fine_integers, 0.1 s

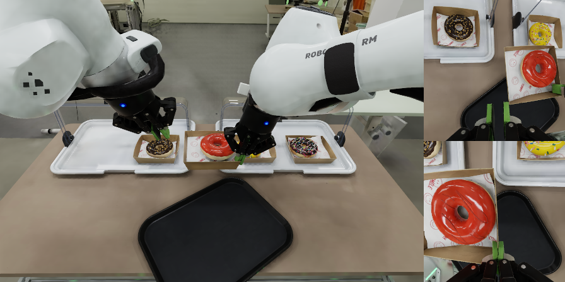R 394 -80 164, 6 25 -97, 4 -97 -25, 2. L 380 102 256, 36 -25 -90, 2 -96 28, 16. Camera -44 -3 566, 78 -1 -62, -1 -100 1
39422,-7956,16364,-28835,-429,-977,220,37959,10217,25573,28181,972,5218,1649

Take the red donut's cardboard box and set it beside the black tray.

38575,-11670,15969,-28804,-908,-931,21,37888,10488,26570,28174,971,5116,1593
